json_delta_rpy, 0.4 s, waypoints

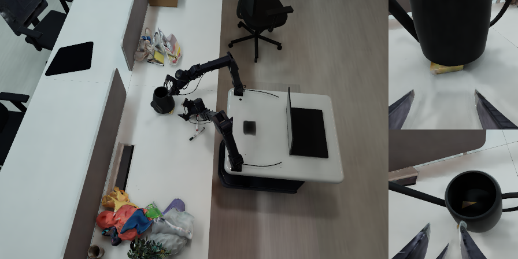R 488 -98 220, 70 25 -67, 4 -95 -32, 37. L 413 -74 42, 86 -21 -46, -27 -96 -6, 83. Camera 223 923 1721, 4 -45 -89, -100 -10 0

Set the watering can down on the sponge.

{"right": {"position": {"x": -15.0, "y": -7.4, "z": 16.1}, "rotation": {"roll": 0.5, "pitch": -1.2, "yaw": -0.3}, "grip": 0.43}, "left": {"position": {"x": -2.4, "y": 0.0, "z": 24.8}, "rotation": {"roll": -2.4, "pitch": -2.0, "yaw": 1.6}, "grip": 0.96}}
